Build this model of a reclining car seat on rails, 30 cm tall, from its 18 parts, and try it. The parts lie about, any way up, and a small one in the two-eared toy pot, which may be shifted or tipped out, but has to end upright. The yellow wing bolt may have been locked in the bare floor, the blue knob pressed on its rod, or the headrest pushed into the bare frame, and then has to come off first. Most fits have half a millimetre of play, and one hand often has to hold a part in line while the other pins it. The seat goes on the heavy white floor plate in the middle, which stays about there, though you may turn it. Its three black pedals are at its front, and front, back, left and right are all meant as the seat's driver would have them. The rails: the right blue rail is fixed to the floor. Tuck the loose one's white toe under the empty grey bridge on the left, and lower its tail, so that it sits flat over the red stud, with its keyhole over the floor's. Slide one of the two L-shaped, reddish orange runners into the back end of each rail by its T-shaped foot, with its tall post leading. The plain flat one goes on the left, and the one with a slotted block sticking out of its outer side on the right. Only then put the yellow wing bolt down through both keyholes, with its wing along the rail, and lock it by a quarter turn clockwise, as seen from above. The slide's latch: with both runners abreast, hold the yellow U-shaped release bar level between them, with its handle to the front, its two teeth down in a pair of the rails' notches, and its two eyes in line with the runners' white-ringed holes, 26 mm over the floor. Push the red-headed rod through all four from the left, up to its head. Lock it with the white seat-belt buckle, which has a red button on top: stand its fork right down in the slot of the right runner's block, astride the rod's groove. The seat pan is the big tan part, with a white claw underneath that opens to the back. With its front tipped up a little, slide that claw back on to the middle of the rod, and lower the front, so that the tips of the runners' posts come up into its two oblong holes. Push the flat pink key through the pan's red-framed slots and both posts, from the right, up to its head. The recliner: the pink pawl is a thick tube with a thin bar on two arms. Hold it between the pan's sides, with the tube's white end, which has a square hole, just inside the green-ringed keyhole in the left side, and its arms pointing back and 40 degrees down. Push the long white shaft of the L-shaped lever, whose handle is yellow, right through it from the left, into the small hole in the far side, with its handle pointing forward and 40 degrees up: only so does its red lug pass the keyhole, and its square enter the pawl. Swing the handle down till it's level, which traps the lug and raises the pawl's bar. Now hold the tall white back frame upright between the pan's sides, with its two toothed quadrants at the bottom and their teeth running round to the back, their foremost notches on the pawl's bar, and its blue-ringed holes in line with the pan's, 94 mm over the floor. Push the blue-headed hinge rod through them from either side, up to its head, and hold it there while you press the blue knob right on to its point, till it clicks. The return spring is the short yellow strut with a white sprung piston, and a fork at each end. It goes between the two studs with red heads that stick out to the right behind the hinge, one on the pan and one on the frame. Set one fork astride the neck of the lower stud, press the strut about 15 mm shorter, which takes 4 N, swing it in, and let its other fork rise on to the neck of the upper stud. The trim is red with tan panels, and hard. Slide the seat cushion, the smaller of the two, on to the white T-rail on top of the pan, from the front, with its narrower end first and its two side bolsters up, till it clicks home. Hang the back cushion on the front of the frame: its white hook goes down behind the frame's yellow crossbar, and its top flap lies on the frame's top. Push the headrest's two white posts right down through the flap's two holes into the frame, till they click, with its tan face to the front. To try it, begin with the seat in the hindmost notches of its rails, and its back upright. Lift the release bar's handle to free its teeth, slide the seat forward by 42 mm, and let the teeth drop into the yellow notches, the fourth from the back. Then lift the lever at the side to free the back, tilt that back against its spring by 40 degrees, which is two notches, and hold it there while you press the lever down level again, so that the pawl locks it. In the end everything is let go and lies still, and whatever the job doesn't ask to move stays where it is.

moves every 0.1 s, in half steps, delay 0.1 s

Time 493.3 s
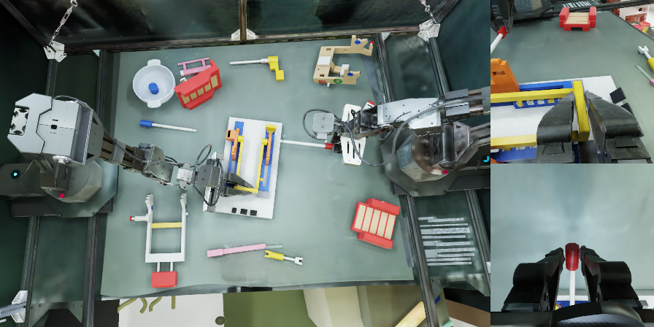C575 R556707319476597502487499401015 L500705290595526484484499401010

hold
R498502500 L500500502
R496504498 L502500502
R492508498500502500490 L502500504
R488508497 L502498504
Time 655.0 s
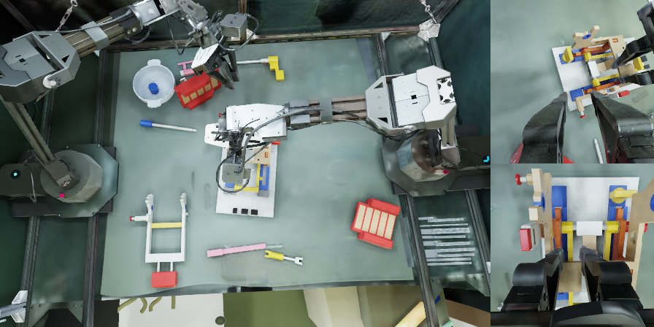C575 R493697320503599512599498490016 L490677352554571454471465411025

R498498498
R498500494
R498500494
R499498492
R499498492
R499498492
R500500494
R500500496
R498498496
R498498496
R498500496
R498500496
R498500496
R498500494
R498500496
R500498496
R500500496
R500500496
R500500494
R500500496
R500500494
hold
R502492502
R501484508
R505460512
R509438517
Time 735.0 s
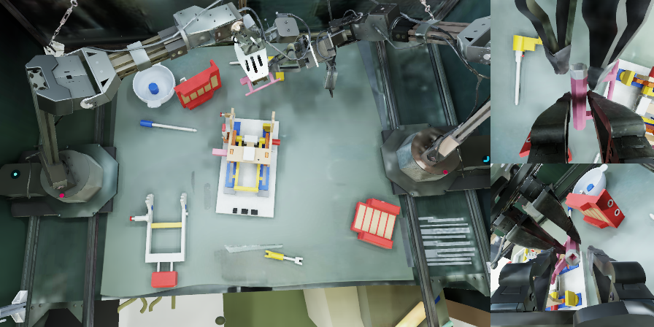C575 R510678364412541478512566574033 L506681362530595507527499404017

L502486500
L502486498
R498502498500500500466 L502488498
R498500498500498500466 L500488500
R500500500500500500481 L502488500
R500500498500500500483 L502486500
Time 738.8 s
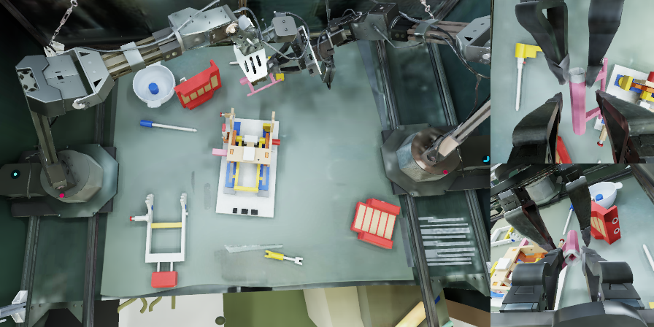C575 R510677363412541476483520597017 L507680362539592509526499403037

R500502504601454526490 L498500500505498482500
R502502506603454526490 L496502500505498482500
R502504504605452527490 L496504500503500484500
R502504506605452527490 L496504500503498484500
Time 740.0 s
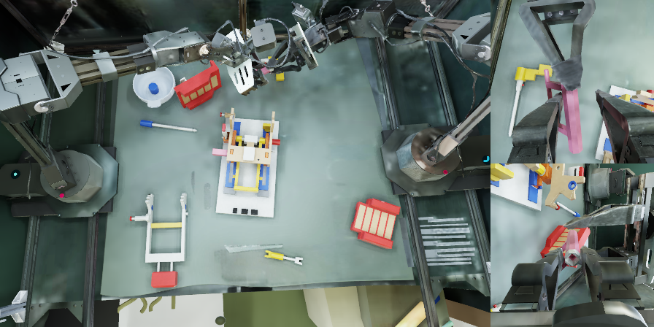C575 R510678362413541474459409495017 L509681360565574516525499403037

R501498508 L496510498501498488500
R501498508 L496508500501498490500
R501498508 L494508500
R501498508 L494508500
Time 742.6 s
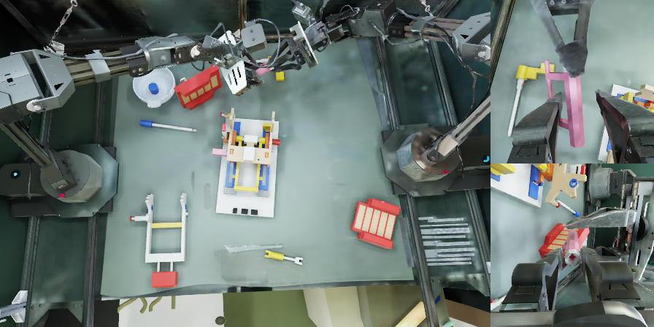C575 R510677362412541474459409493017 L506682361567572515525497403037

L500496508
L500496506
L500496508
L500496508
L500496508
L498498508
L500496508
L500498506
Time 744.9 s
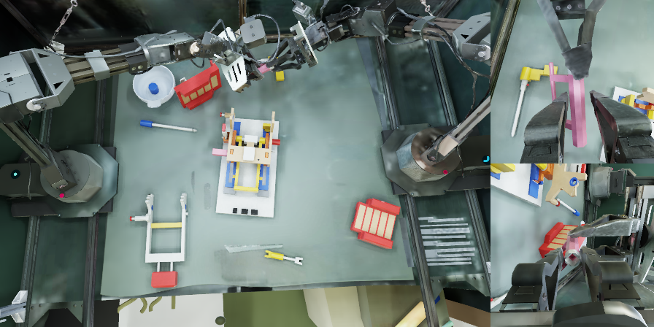C575 R510677363412541474460409493017 L506680363568572516526497403024

L500508500
L500510500
L500510500
L500510498
L498512500
L498512500
L498512500
L500510498
L498510500
L500512498
L498510500
L500510498
L498510500
L498510500498500502476
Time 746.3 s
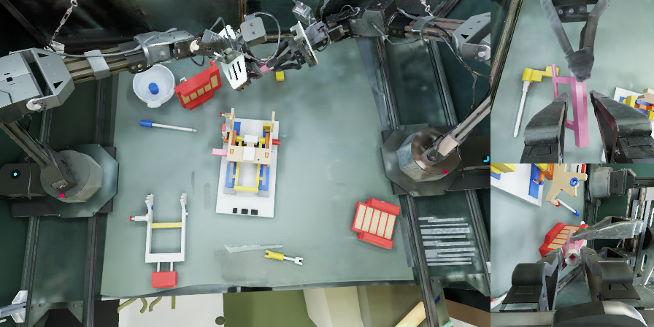C575 R510678363412541474460409493017 L506680363568572516526497403024

L500510498498500502476
L500512498498500502484
L500510498498500502484
L500510498498500502484
L500510498
L500510498
L500510498
L500510498
L498510500
L500510500
L500508500
L498510500
L498508500
L498508500
L498510500
L498510500
L498508500
R498500502500500500517 L498508500
R498500502500500500517 L498508500
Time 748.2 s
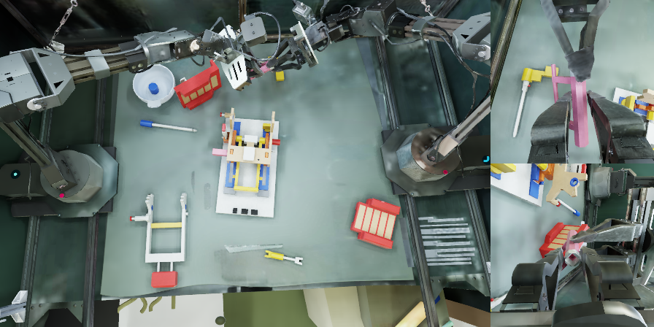C575 R510678363412541474460409493019 L507680363568572516526497404016

R500498502500502500513 L498508500
hold
hold
hold
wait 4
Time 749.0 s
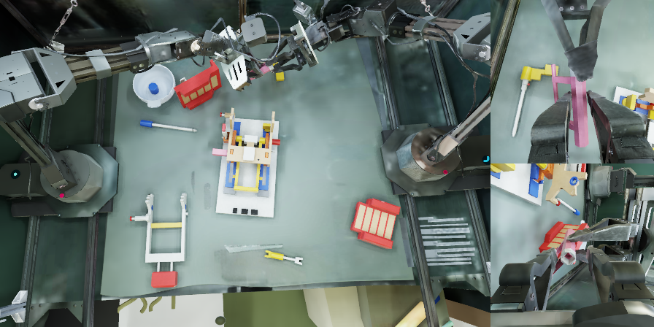C575 R510677363412541475460409493032 L506681363567572516526496404016

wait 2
R508496502
R518490507
R536482508498498498500
R549478513494500498500
R542480507487502489500
R528484500479504483500
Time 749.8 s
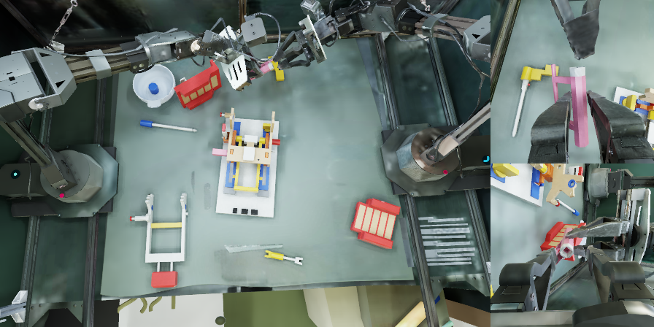C575 R517674364413542474457410498032 L506681364567572516526496404016

R514486495475504476511
R506482494475504476511
R504482498478508475506
R502482498480510473500
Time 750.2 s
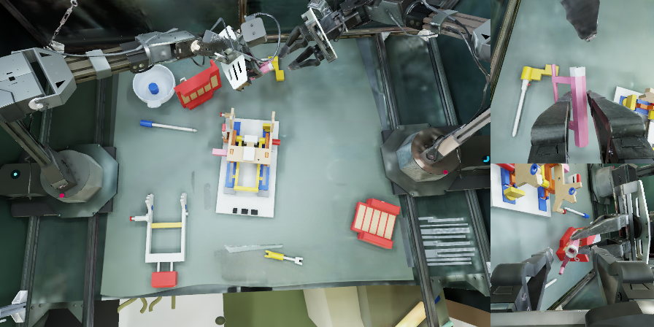C575 R520672363419550470443419517043 L506681364567572516526496404016

R500484500480512473500
R502482502482512473500
R504482506484516473500
R503484508484518473500
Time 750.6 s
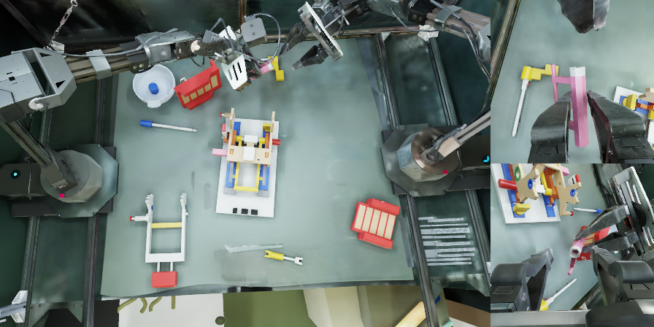C575 R521670363426560470432435535043 L506681363567572516526496404016

R503482510486520473500
R503482512488522473500
R505480516490524473500
R505480518490526475500
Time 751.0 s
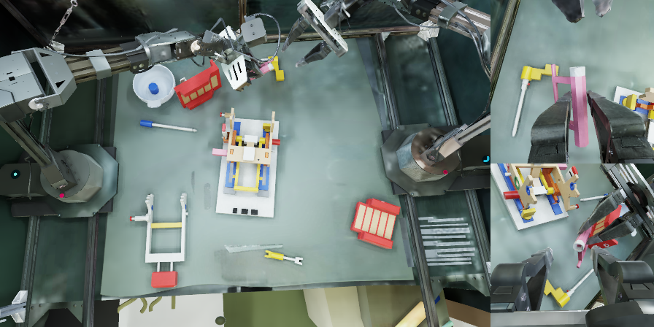C575 R522668364434570473429453553043 L506681363567572516526496404016

R505488520491528477500
R502498524493528478500
R498522528493530480500
R494544532493532480500
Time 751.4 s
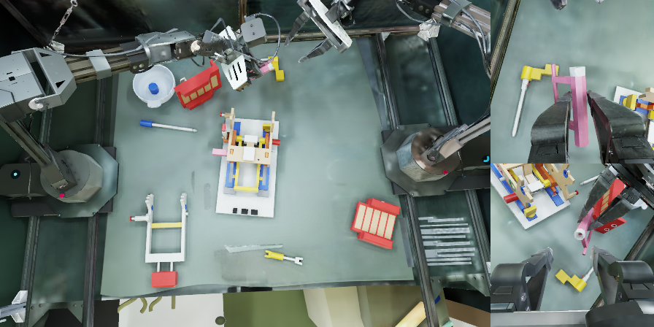C575 R524668367440577480435467569043 L506681363567572516526496404016

R494564534491534479500
R496580532489534479500
R498590528489534479500
R500594524489536479500
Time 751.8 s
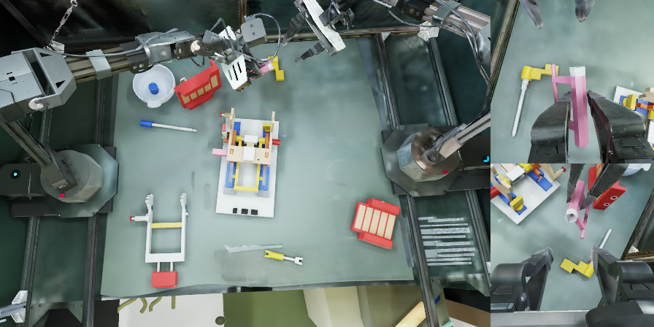C575 R523678373445582488450478584043 L506681363567572516526496404016

R503594522491536479500
R505596520491536479500
R507596518491534481500
R509588517493532484500
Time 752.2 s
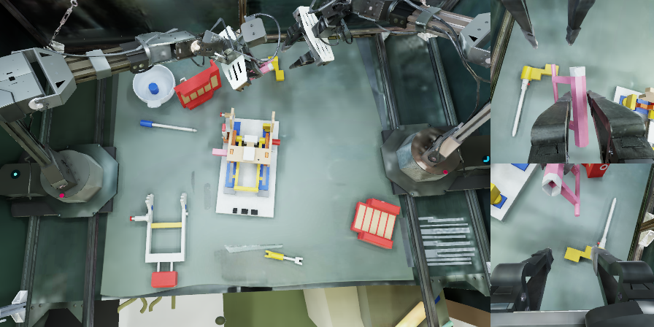C575 R523692377451587496470488594043 L506681363567572516526496404016

R507570510495522486500
R507560508497518488500
R508554506499516490500
R508552504499514492500
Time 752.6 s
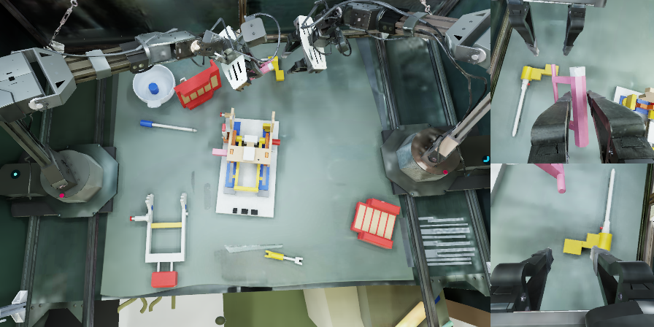C575 R525701379456590501483491598043 L506681363567572516526497404016

R506546500497512492500
R506538502499510492500
R504532500498506494500
R504530498498506494500
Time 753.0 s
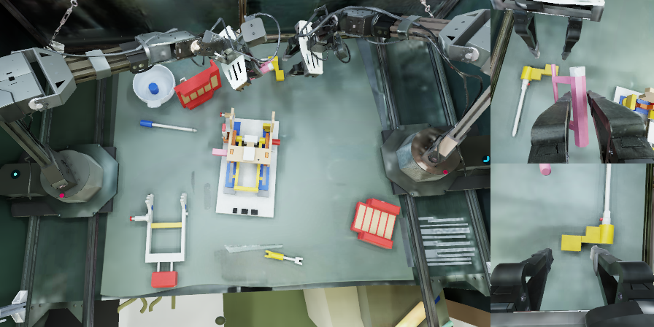C575 R525705380458591503490492599043 L506681363567572516526496404016

R506532498498506494500
R506534498498506494500
R506534500498506494500
R506528498498504494500
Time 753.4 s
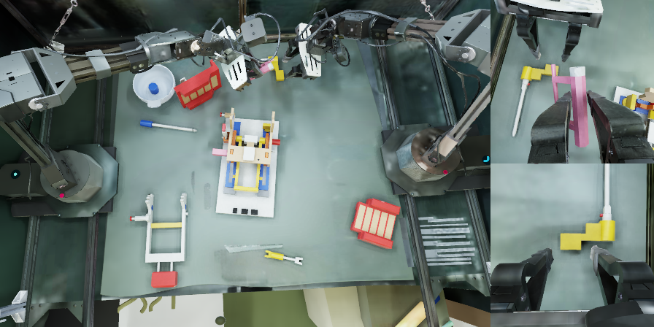C575 R525708381460591505494492600043 L506681363567572516526496404016

R504520496
R502516496
R502516494
R504516496
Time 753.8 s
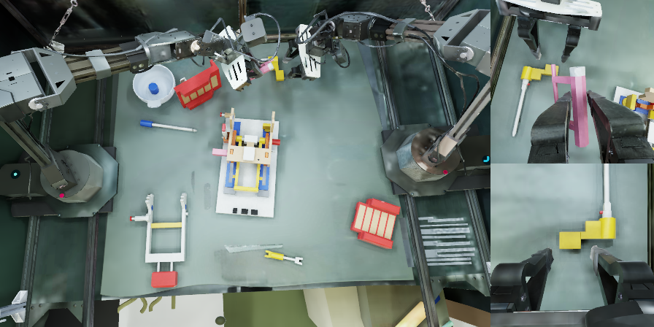C575 R526709381460592505495492600043 L506681363567572516526496404016

R504518496
R502516498
R502516498
R500510498
R502510498
R502510498
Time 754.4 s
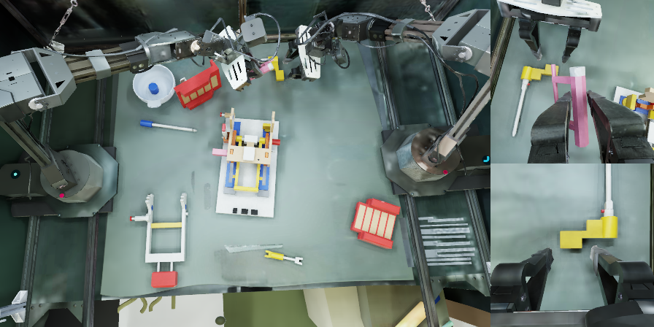C575 R526710380461592505495492600043 L506681363567572516526496404016

R500510500
R502510498
R502510498
R500508498
R502510498
R502510498
R502510498
R502508498
R502510498
R502508498
R500506500
R500506498
R500506498
R500506498
R500506498
R500506498
R502506500
R502506500
R500506498
R500506498
R500506498
R502506500
R502506500
R500506498
R500506498
R500506498
R500506498
R500506498
R500506498
R502506500
R502506500
R500506498
R500504500
R500506498
R498510500
R492516500
R490520499
R488518501
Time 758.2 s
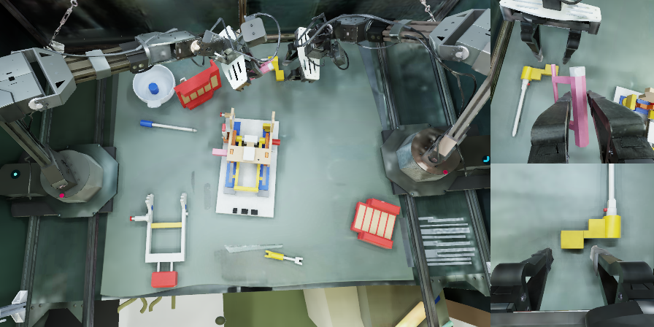C575 R525712380462592504494493600043 L506681363567572516526496404016

R486516503
R488510501
R488506505
R488508507
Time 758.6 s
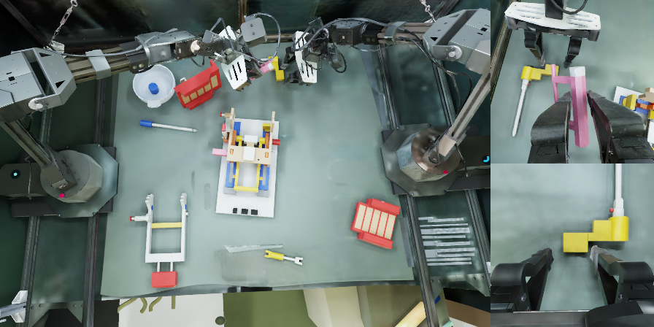C575 R525715379462593504494493600043 L506681363567572516526496404016

R488510505
R488506507
R490502507
R492498505
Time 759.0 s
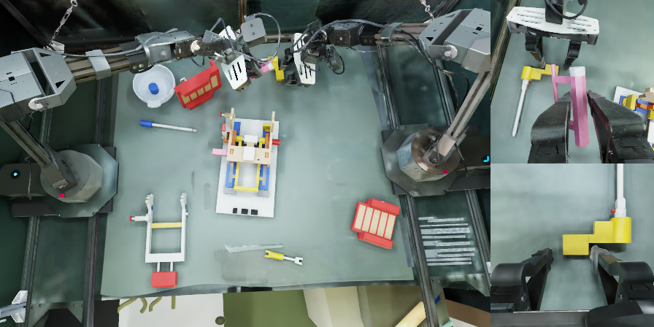C575 R524716380462593504495494600043 L506681363567572516526497404016

R494498506
R494498506
R492498503
R492498505
R494498504
R496498506
R496498506
R496498504
R496498504
R496498506
R496498504
R496498504
R496498504
R496500502
hold
hold
R496498504
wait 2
